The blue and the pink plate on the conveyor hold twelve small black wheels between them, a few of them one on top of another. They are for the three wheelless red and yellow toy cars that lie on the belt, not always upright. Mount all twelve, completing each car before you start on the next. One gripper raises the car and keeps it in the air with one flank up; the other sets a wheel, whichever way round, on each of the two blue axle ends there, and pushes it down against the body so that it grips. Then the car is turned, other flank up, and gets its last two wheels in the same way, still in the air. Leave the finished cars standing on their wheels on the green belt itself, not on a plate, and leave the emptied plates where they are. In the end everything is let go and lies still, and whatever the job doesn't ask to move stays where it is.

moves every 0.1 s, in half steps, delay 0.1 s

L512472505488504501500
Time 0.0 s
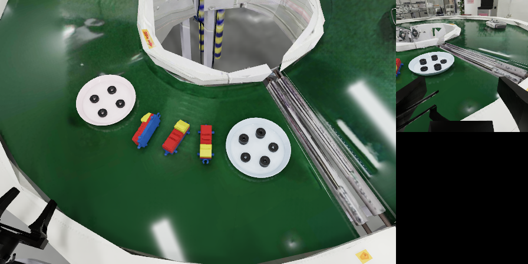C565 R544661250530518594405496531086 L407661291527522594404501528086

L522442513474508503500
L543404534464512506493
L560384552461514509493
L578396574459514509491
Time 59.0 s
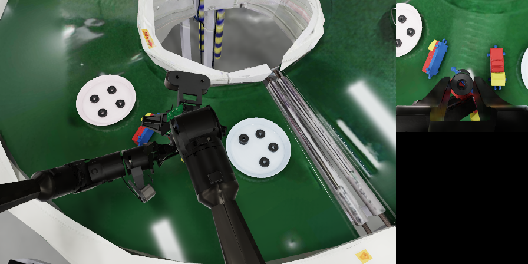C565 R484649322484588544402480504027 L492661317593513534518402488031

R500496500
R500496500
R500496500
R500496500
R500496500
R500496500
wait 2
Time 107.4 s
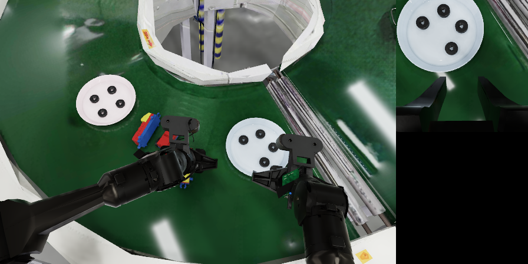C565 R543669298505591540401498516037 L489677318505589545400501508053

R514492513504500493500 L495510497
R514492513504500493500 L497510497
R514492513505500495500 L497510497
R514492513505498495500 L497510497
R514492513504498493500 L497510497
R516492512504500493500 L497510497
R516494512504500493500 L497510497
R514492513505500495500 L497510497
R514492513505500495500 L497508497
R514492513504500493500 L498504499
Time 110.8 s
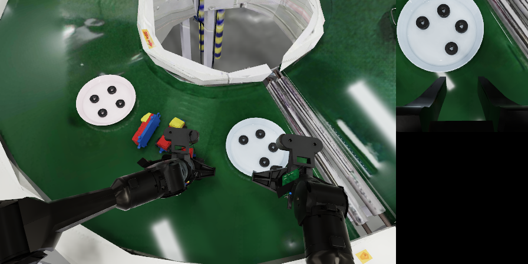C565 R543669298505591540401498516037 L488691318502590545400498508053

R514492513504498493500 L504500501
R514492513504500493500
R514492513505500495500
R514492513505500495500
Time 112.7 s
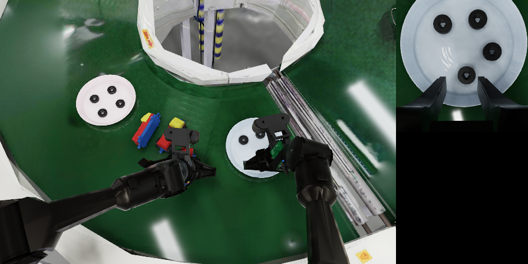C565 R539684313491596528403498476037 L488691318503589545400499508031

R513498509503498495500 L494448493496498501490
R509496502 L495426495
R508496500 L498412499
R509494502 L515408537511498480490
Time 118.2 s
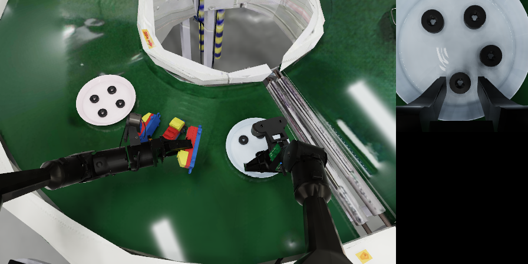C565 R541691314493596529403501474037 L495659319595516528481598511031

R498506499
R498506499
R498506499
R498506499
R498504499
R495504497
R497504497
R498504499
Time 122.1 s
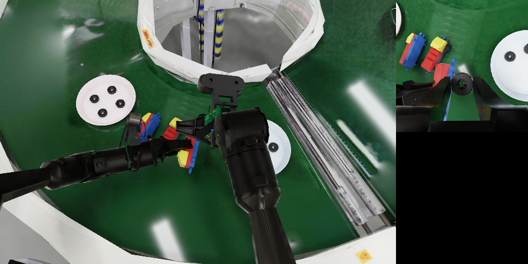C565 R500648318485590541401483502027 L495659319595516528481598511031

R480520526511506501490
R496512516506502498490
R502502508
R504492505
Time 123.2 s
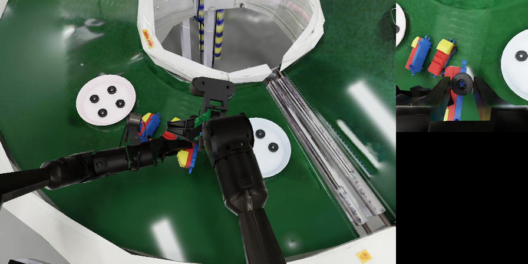C565 R496651319485589543402481505027 L495659319595516528481598511031

R502486508506500498490
R503486510506500498490
R503486510506502498490
R503486510506502500490
R503486510506500500490
R503486510508500498490
R503486510508500498490
R503486510508502498490
R503486510506502498490
R503486510506500500490
R503486510508500498490
R503486510508500498490
R503486510508502498490
R503486510506502498490
R503486510506500498490
R503486510508500498490
R503486510508500498490
R503486510506502500490
R503486510508502500490
R503486510508500498490
R503486510508500498490
R501484510508500498490
R501484510508502500490
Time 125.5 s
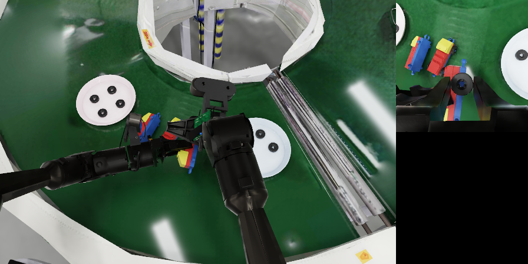C565 R496652319485589542402481506027 L495659319595516528481598511031

R503484510508502500490
R503484510508500498490
R503484510508500498490
R501484510508500498490
R500488515506500498490
R499492519501500498490
R499492519
R502492514
R503490510
R503486510506500498490
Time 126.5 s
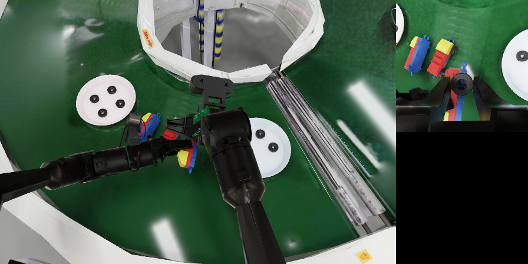C565 R496652320485590540402481506027 L495659319595516528481598511031

R503486510506500498490
R503486510506502498490
R502486508506502498490
R502486508506500498490
R502486508506500498490
R502486508506500498490
R502488508506500498490
R502486508506500498490
R502486508506502498490
R502486508506502498490
R502488508506500498490
R504490507506500498490
R504490505506500498490
R504490507506500498490
R504488507506500498490
R502486508508500498490
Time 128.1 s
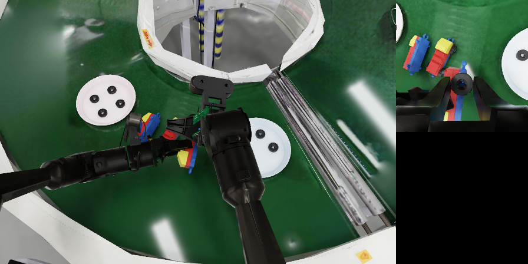C565 R496653320485591540402481506027 L495659319595516528481598511031

R505486509508502498490
R502486508508500498490
R503484510508500500490
R503484510508500500490
R503484510508500500490
R505484509508500498490
R505482509508500498490
R505482509508500498490
R503482510508500500490
R503480510508500500490
R503478510508500498490
R505478509508500498490
R505478509508500498490
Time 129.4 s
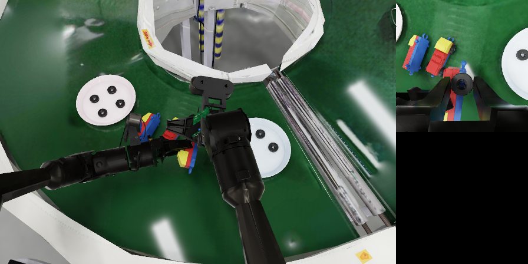C565 R496653320485591540402481506027 L495659319595516528481598511031

R502480508508500500490
R502480508508500500490
R502480508506500498490
R505480509508500498490
R505480509508500498490
R505482509508500498490
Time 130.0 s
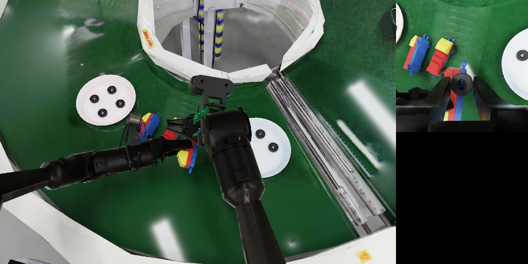C565 R496653320485590540402481506027 L495659319595516528481598511031

R503482510508500498490
R502482508506500498490
R502482508506502500490
R502484508508502500490
R503484510508500498490
R505484509508500498490
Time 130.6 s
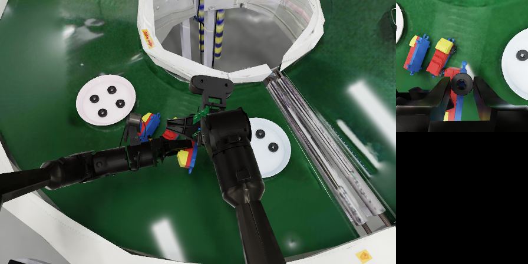C565 R496653320485591540402481506027 L495659319595516528481598511031

R503482510508500498490
R503482510508502500490
R503486510506500498490
R503488510
R501492510
R501494510
R501500510504500499490
R499506513501500498490
R497512513
R497512513501500498490
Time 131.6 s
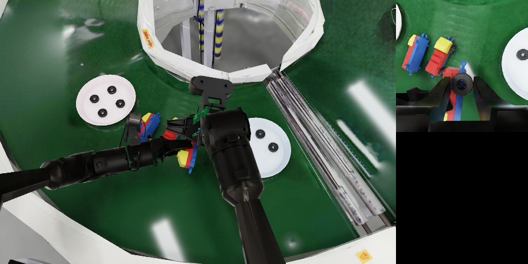C565 R496654320485591539402482506027 L495660319595516528481598510031

R497508511
R495512512501500498490 L499494498
R494510510 L501492498
R496508509 L501492498
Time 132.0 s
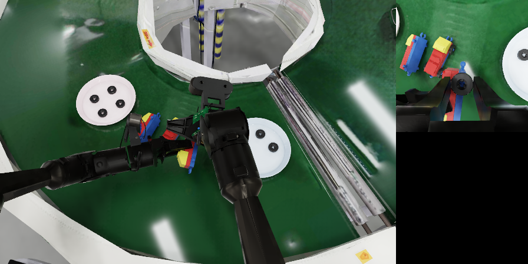C565 R495656321486591538402482506027 L495661319595517528480597510031

R496504507 L501490498
R497504505 L501490498
R497502505 L501490498
R499494504 L500492500
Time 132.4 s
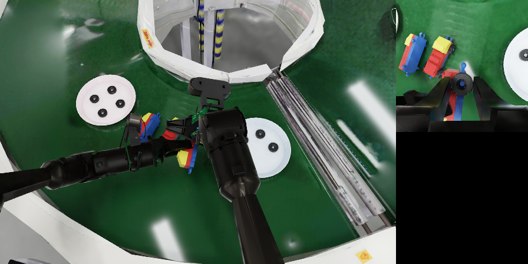C565 R495657321486591538402482506027 L495660319595517528480598510031

R501486504 L500494500
R501482502506500498490 L500494500
R502478501506500498490 L501494498
R503480503506500498490 L502494499
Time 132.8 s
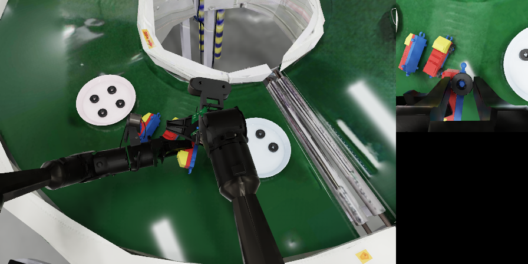C565 R495657321486592538402482506027 L495660319595516528481598510031

R503482503506500498490 L500494500
R501482504506500498490 L500494500
R503480503506500498490 L500494500
R503480503506500498490 L500494500
R503480503506500498490 L500494500
R501482504506500498490 L502494499
R503482503506500498490 L501494498
R501482502 L502494499
R501482504 L500494500
R501482504 L500494500
R501482502 L500494500
R501482504 L500494500
R503482503 L500494500
R503482503 L500496500
R501484504
R501484504
R503484503
R503484503
R501484504
R501484504
R501486504
R501486504
R503486503
R503486503
R501486504
R498486499506500498514
R494484493504498499511
R496482495506498498508
R498482499506498498500
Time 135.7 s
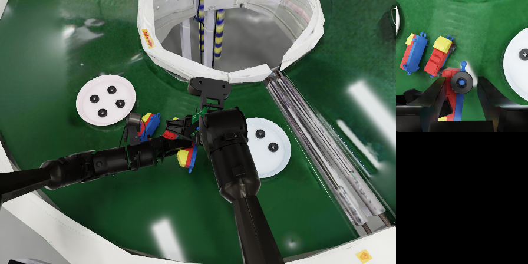C565 R495656321485591538402482506037 L495659319595515528481598511031

R500482500 L499504498
R502480501506500498500 L499504498
R508456492508500500500 L500504500
R516430483509500502500 L500504500
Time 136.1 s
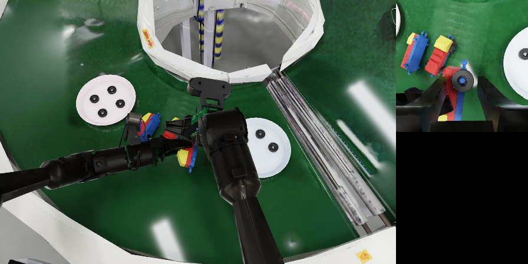C565 R495655320485591538402482506037 L495659319595515528481598511031

R526408480513502501500 L500504500
R535398484516504500500 L500504500
R574432529523510494500 L500504500
R611470571525516485500 L500504500
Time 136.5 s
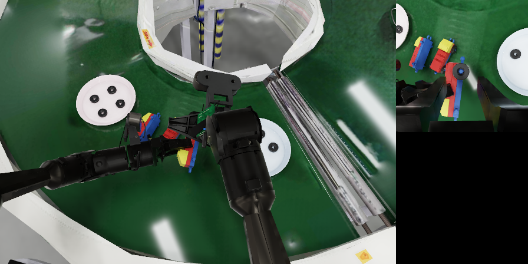C565 R498643318485589543402481506037 L495659319595515528481598511031

R633518590517520481500 L500504500
R635550591511520478500
R619584577501516481500
R605600566495514483500
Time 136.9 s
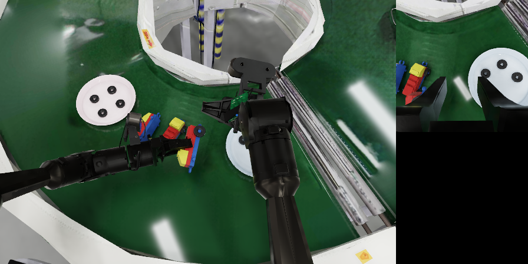C565 R517648329497588548402488515037 L495659319595515528481598511031

R598608556491512484500
R596610548489510484500
R587606536490508486500
R578602526492506488500
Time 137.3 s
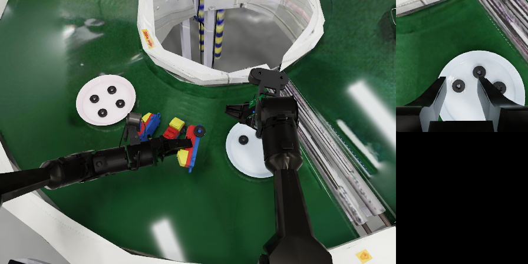C565 R532670336505592538403496523037 L495659319595515528481598511031

R552576517499504490500
R530554512502502493500
R510522506505500495500
R501496504503498497500
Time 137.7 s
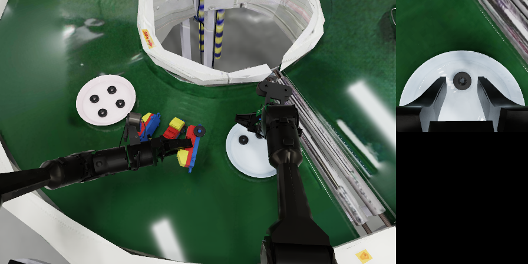C565 R539685337508594534403499525037 L495659319595515528481598511031

R501484504
R501480504505498496500
R501480504
R501480504
R502480506
R502480506
R502482506
R502482506
R502482506
R502482506
R502482506
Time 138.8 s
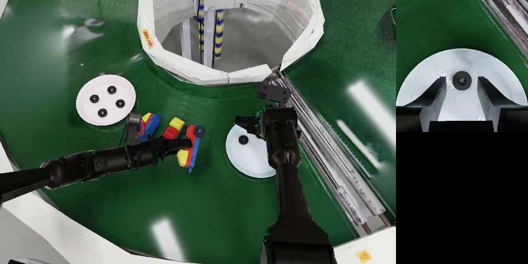C565 R539687336508594534403499525037 L495659319595515528481598511031

R501484504
R501490502
R500494500
hold
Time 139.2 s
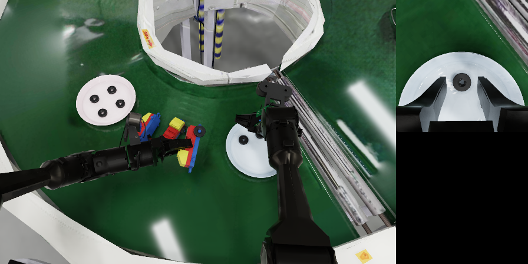C565 R539685337509593535403500525037 L495659319595515528481598511031

hold
R501510502
R501520502
R498518501
R498520501
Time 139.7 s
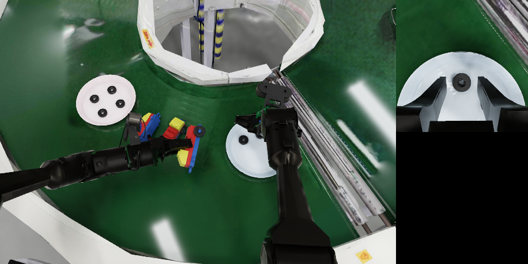C565 R539686337509593536403500525037 L495659319595515528481598511031

R498522501
R501524502
R501520502
R501522502
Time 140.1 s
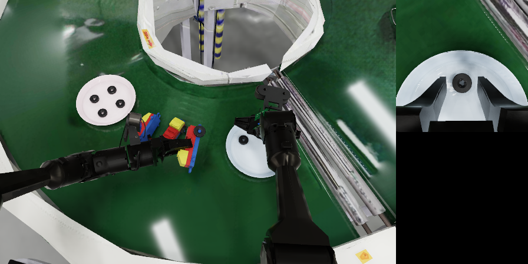C565 R539687337509593536403500524037 L495659319595515528481598511031

R500526500
R500532500
R500530500
R500524500
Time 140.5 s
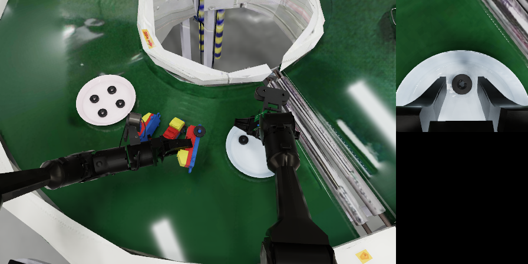C565 R539689337509593537403500524037 L495659319595515528481598511031

R500518500
R499516498
R499514498
R499514498
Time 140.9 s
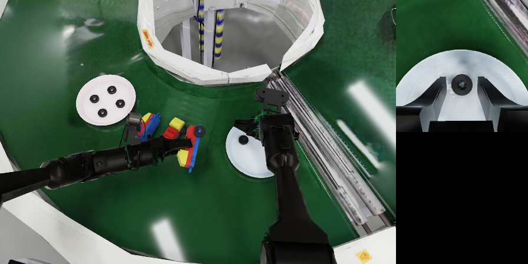C565 R539690337509593537403500524037 L495659319595515528481598511031

R500512500
R500512500
R500512500
R500512500
R500512500
R500512500
R500510500
R500508500
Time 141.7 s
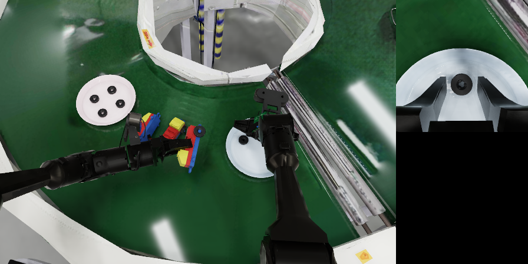C565 R539691337509593536403500524037 L495659319595515528481598511031

hold
hold
hold
R500500500498500499463
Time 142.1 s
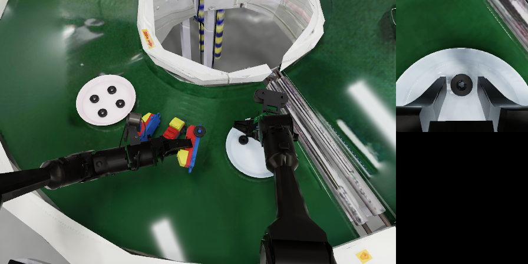C565 R539692337509593536403500524037 L495659319595515528481598511031

R500500500498500499463
R500498500500500500474
R500496500500500500474
R500496500500500500474
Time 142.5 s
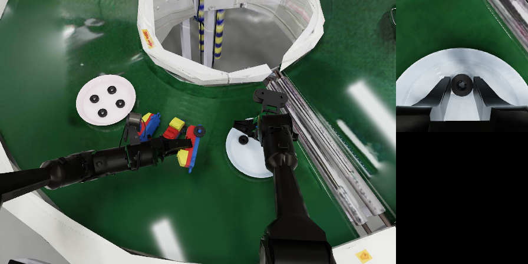C565 R539692337510593535403501524027 L495659319595515528481598511031

hold
R499472496498502501490
R498450492497502503490
R487422491499498502490
R476400490501494502490
R448380485512488505490
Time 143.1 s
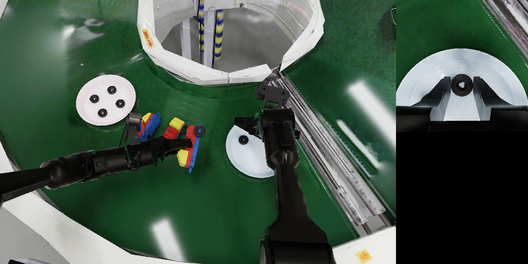C565 R539686336510594534403501525027 L495659319595515528481598511031

R423368478521480507490
R406366466525476508490
R402370461527474507490
R403382448525474508490
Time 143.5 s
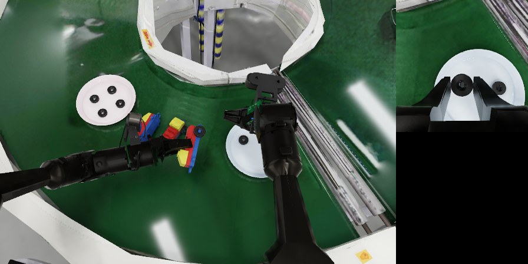C565 R528666333503590543401496516027 L495659319595515528481598511031

R402390438523474508490
R398412422517470510490
R391432414514468513490
R388460404510466512490
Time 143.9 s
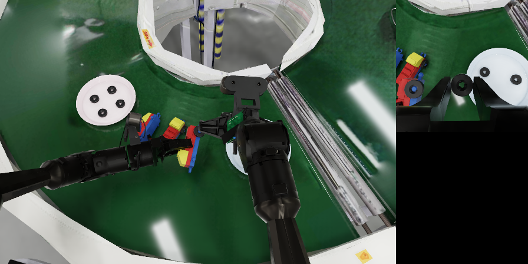C565 R512648321493585553400492500027 L495659319595515528481598511031

R387478400506466513490
R409510428503472510490
R430532457502480508490
R456550491500490506490
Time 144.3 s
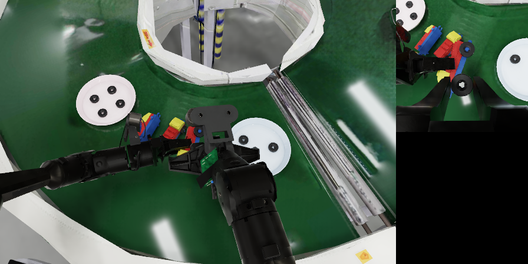C565 R497644304479583553402487482027 L495659319595515528481598511031

R472558512499496504490
R487540514
R497528511496500501490
R498520509
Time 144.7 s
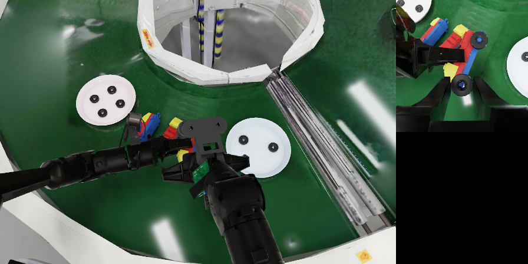C565 R493650303477582552403487479027 L495659319595515528481598511031

R496518509
R496518509
R496516509
R496516509
R496516509
R497516511
R497516511
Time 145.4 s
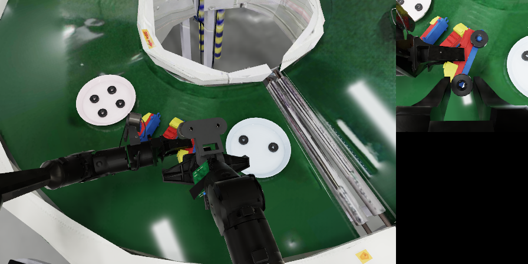C565 R494650303477583552403487479027 L495659319595515528481598511031

R498512509
R498508509
R498508507
R498506507
R498508507
R498508507
R498506509
R498506509
R498506507
R498508507
R498508507
R496514509
R496518509497500503490
R494522510
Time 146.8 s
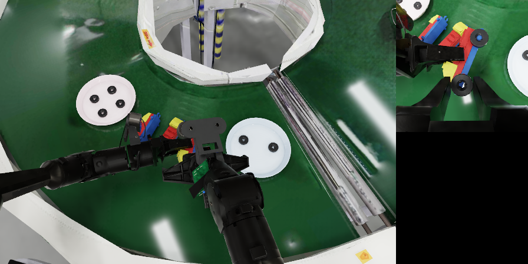C565 R493651303478583551403487479027 L495659319595515528481598511031

R494526510494500502490
R496522509
R496518509
R496510507
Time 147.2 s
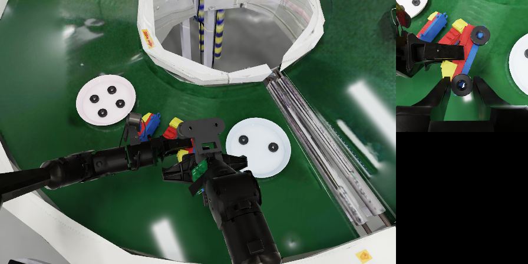C565 R493653303478584549403486479027 L495659319595515528481598511031

R496508507
R496508507
R496508507
R496508507
R496508507
R498504507
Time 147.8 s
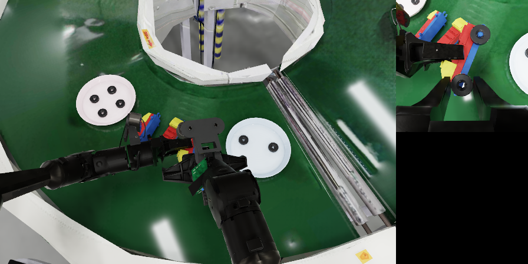C565 R493654303478584549403486479027 L495659319595515528481598511031

R499500504
R499498504
R501498504
R501498504
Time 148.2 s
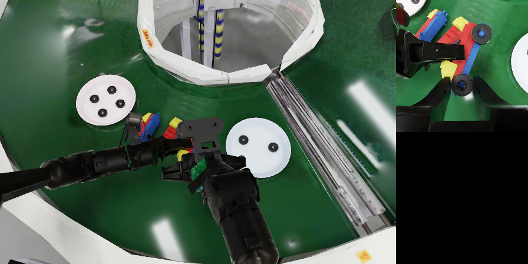C565 R493655304477585548403486479027 L495659319595515528481598511031

R501498504
R501498504
R501498504
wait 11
R498502501
R498504501
R498506501
R498508499
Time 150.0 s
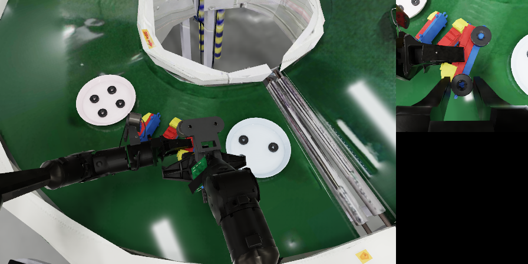C565 R493655304477584549403485479027 L495659319595515528481598511031

R496514499496500499490
R496520499493498498490
R495524497493498498490
R493524496493498498490
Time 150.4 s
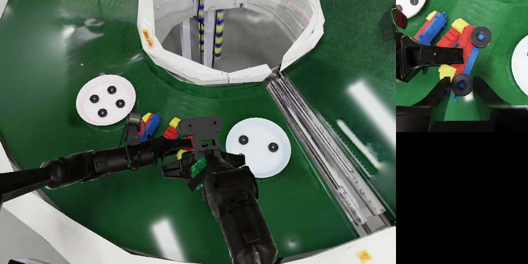C565 R492656305477584548403485480027 L495659319595516528481598510031

R493526496493498498490 L499496498
R493528496491498498490 L499494498
R495522495493498498490 L499494498
R496512495 L501492498
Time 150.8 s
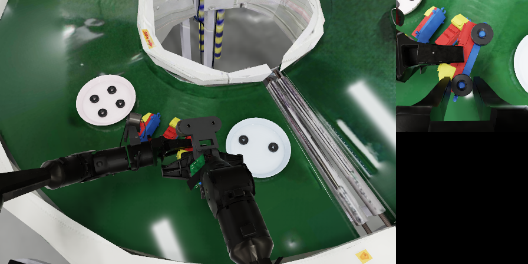C565 R492659305477586546403485480027 L495660320594517528480597510031

R496512493 L501490496
R496510493 L501490496
R498510492 L501490496
R498506492 L503490495
R499502490498498499490 L503490495
R501498489499500498490 L503490495
R501494489 L503490495
R501494489 L503490495
R499494490 L501490496
R499496490 L501492498
R499496490 L501494498
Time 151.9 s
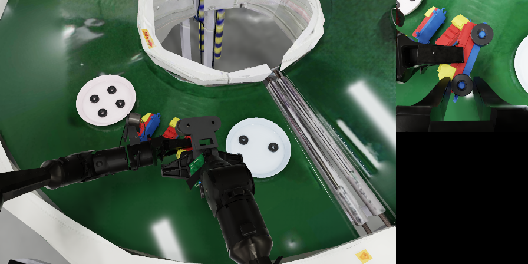C565 R492659306477586546403485480027 L495660320594517528480597510031

R499496490 L501492498
R499496490 L501492498
R499496490 L501492498
R499498490 L501494498
R500500492 L501496498
R498502494
R498504494
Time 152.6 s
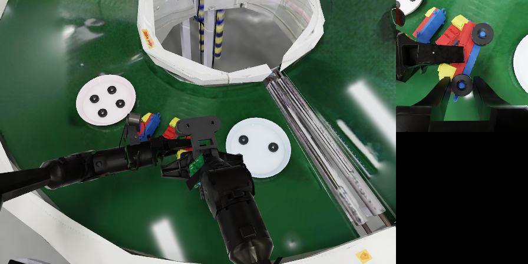C565 R492658305478586547403486480027 L495659319595515528481598510031

R498502494
R498502494
R499504496
R499504496
R499504496
R499504496
R499504496
R499504496
R497502490500498500514
R494502485500498500511
R496500487500498500509
R498496494
R502492499
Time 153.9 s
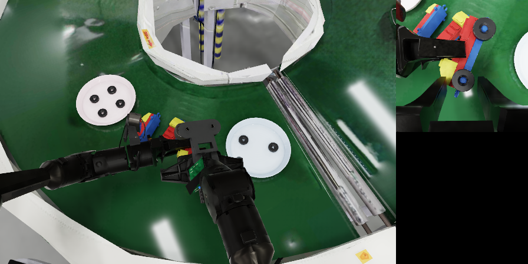C565 R492658303478586546403486479037 L495659319595515528481598511031

R504490501502500501500 L499502502
R512468492
R523448485500502500500
R530428481500504500500
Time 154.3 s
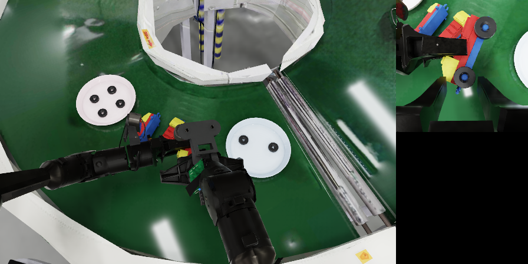C565 R492656302477586546403486479037 L495659319595515528481598511031

R532418481500506500500
R558462515491528498500
R586510549481552497500
R608550570476570496500
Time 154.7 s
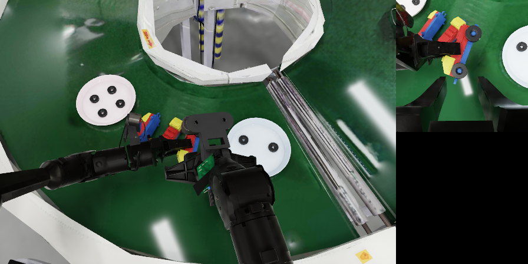C565 R498645301481587546402486486037 L495659319595515528481598511031

R616576576476576494500
R622580572479576491500
R626576567485578490500
R632570559489578489500
